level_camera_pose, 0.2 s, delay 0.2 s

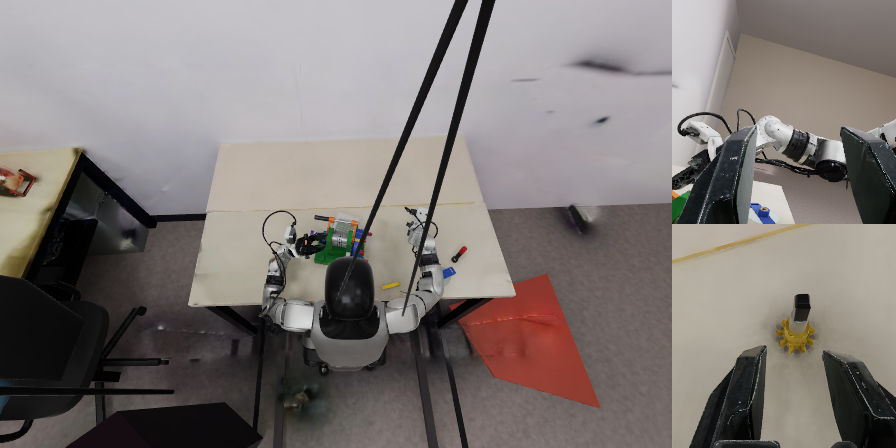R 310 1052 585, 20 69 70, 96 1 -28, 29. L -52 887 436, 86 -51 3, -10 -23 -97, 42. Camera 1119, -1 87 49, 100 1 0
R578763396520569570596501472029 L487722359586449503490477403042

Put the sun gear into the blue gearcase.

R579763397524571567594500466030
